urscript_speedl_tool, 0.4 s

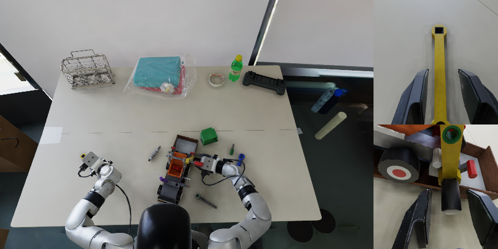R 52 955 349, -78 46 43, 27 -37 89, 37. L -380 959 333, -64 61 46, 58 -1 82, 33. Camera 995, 1 88 48, 100 -1 0

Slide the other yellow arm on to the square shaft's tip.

speedl(in_tool([-0.001, 0.003, -0.005, -0.01, 0.01, 0.01]), a=5) # right
rq_move(255) # right
speedl(in_tool([0.000, 0.000, 0.000, 0.00, 0.00, 0.00]), a=5) # left
rq_move(151) # left
